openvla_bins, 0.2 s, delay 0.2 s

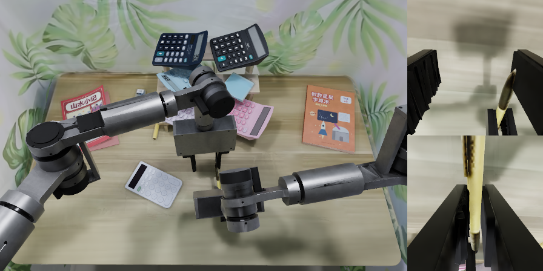R 43 148 748, -7 4 100, -99 9 -7, 9. L 6 76 774, 3 62 79, 99 -10 5, 56. Camera 779, 1 -46 -89

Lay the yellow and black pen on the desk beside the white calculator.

128 126 129 128 128 128 0 128 128 128 128 128 128 196
